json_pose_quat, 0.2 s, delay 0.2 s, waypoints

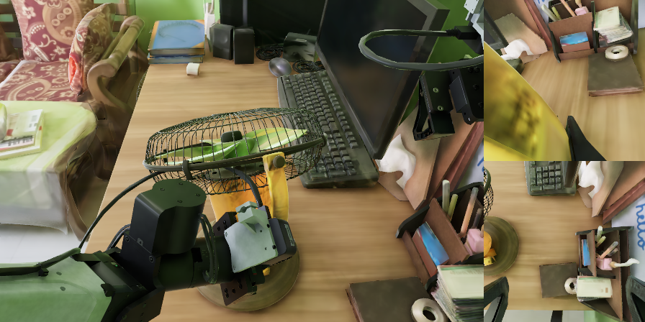R 277 -271 305, 45 2 -89, 1 -100 -2, 98. L 233 -68 133, 34 -87 -37, -92 -23 -30, 8. Camera -53 -11 560, 74 -1 -67, -2 -100 -1
{"right": {"position": [0.277, -0.271, 0.305], "rotation": [0.010, -0.972, -0.001, -0.233], "gripper": 0.098}, "left": {"position": [0.233, -0.068, 0.133], "rotation": [0.235, 0.596, -0.575, 0.509], "gripper": 0.008}}

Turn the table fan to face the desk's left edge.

{"left": {"position": [0.268, -0.092, 0.140], "rotation": [0.136, 0.701, -0.432, 0.551], "gripper": 0.000}}
